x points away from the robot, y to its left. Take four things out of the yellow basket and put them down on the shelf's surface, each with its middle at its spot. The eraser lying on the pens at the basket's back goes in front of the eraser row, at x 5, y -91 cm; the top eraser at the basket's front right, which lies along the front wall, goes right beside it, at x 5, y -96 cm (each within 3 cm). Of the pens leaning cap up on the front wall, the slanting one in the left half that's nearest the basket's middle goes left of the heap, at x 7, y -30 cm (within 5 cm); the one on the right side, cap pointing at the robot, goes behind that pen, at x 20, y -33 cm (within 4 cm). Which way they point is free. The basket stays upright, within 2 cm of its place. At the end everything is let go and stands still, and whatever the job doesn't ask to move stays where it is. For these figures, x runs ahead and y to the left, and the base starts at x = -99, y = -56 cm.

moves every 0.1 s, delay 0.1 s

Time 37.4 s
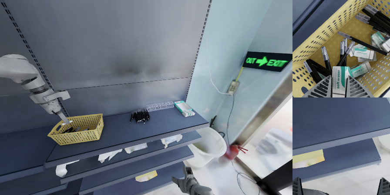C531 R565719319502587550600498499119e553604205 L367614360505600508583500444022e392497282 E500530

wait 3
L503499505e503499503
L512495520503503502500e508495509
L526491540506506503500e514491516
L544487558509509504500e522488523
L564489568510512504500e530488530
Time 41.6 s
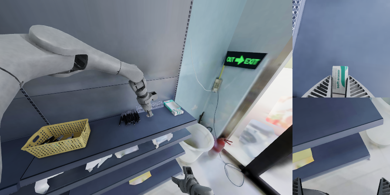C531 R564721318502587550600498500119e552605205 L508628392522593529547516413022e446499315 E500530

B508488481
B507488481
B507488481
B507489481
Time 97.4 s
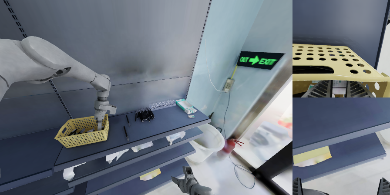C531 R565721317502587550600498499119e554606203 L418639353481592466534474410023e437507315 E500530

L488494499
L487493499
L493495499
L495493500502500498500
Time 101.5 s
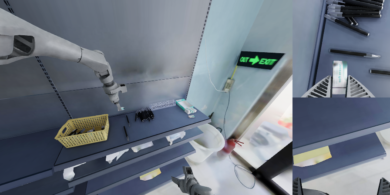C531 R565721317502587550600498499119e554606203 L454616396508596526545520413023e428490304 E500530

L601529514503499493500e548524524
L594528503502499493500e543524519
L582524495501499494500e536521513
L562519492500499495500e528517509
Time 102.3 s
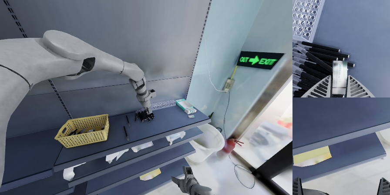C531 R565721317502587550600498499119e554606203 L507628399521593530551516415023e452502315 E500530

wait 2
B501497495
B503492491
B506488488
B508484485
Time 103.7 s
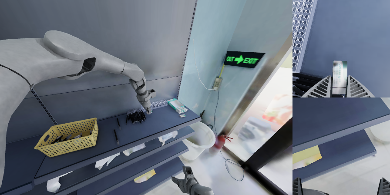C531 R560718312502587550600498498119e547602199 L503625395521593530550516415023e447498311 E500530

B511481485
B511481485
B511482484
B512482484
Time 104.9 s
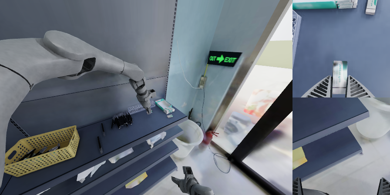C530 R566718320502587550600498500119e555602206 L508625402520593531551516416023e453499317 E500530

B512481484
B512481485
B512482485
B512482484
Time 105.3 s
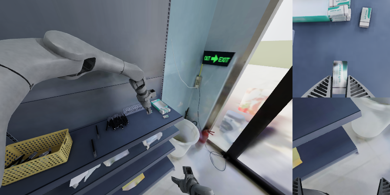C531 R565715318502587550600498500119e554600204 L507622400521593531551516416023e452496315 E500530

B511482484
B511482484
B511481484
B511481484
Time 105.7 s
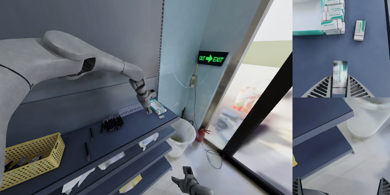C531 R566720314501587550600498501119e556604200 L506627395520593531552516416023e453500310 E500530

B511481484
B511481484
B511481484
B511481485
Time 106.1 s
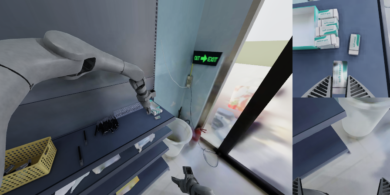C531 R564719319502587550600498499119e553603205 L506626401521593531551516416023e451500316 E500530

B510480484
B510480484
B510480484
B510480484
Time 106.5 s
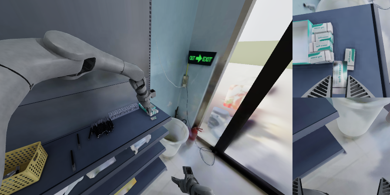C530 R569719320501587550600498500119e558603206 L510626401520593531552516416023e456500316 E500530

B510480485
B509480484
B509480484
B509480484
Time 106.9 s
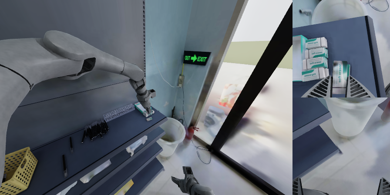C530 R565717319502587550600498499119e552601206 L507624402521593531551516416023e451498317 E500530

B507484489
B505489494
B503493497
hold
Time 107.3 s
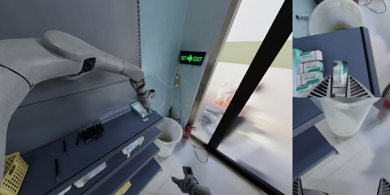C529 R566715323502587550600498500119e555599209 L507622405520593531552516416023e453496320 E500530

hold
hold
hold
L501512506e505511504
L504539518e517535511
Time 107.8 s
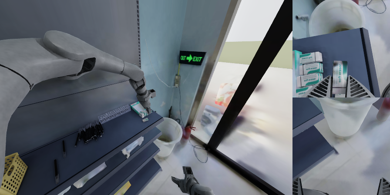C529 R566715323502587550600498500119e555599209 L507623405520593531552517416023e454498320 E500530

L507562522500500500500e526555514
L508557512e523549510
L506531501e511525504
L504509499
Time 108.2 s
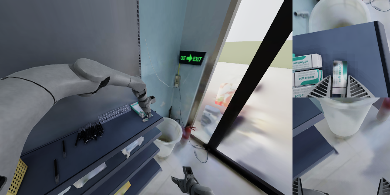C529 R566715323502587550600498500119e555599209 L508641412519593531553517417023e460512324 E500530

L502501500
L502500500
L502499500
L502499500
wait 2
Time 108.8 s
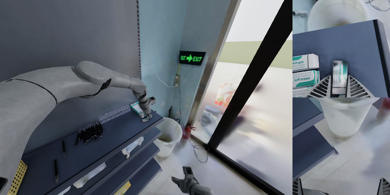C529 R566715323502587550600498500119e555599209 L508642412520593531552517416023e461513324 E500530

hold
L500500500500500500514
L500500500500500500510
L500500500500500500505
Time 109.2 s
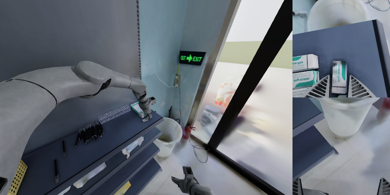C529 R566715323502587550600498500119e555599209 L509642412520593531552517416030e461513324 E500530

hold
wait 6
L500479501e498486498
L498433499e492453490
L495398493e487429480
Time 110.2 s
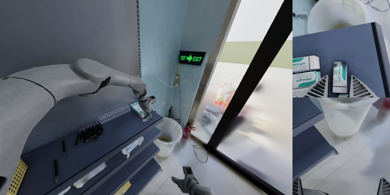C529 R566715323502587550600498500119e555599209 L509636411520593531552516416032e460509323 E500530

L493409493e488438479
L495454497e494469488
L496488498
L498501497
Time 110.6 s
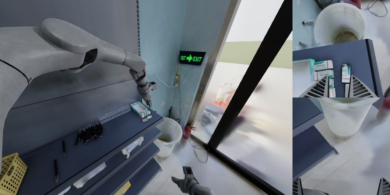C529 R566715323502587550600498500119e555599209 L508609410520593532552517416032e457491317 E500530

L498501498
L498501499
L498501498
hold
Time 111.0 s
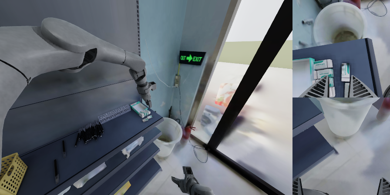C529 R566715323502587550600498500119e555599209 L508609409520593531552517416032e457490317 E500530

hold
hold
hold
hold
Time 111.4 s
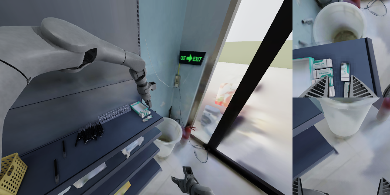C529 R566715323502587550600498500119e555599209 L507609409520593531552517416032e457490317 E500530

hold
hold
hold
hold
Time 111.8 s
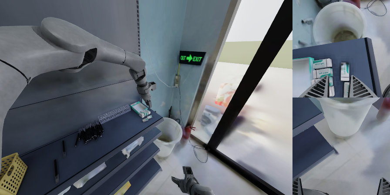C529 R566715323502587550600498500119e555599209 L508609409520593531552517416032e457490317 E500530

hold
hold
hold
hold
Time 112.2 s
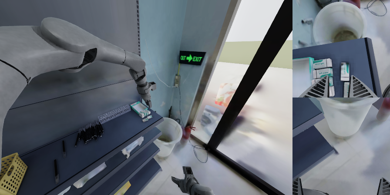C529 R566715323502587550600498500119e555599209 L507609409520593531552517416032e457490317 E500530

done
